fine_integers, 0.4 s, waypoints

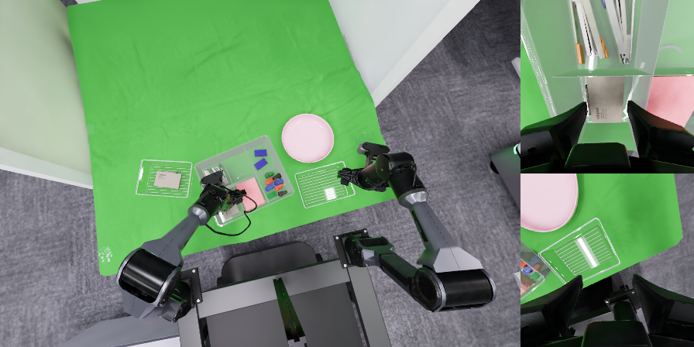R 197 -339 151, -1 -1 -100, -43 -90 1, 80. L 251 97 29, 1 0 -100, 18 -98 0, 65. Camera 142 -2 884, 22 -6 -97, -24 -97 0
19682,-33887,15128,30559,-6985,-61,7985,25136,9668,2929,-31289,-2782,-113,6459

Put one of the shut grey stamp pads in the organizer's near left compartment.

19730,-33892,15153,30538,-7000,-28,7876,25033,9726,4899,-31263,-2728,-9,6448
